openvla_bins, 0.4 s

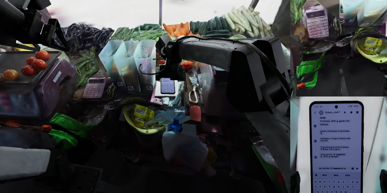R 123 -89 658, 7 30 95, 100 2 -8, 92. L -268 -140 356, 16 22 96, 98 9 -18, 98. Camera 566, -8 -64 -77

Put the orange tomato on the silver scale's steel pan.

140 115 109 123 124 72 227 128 128 128 128 128 128 255
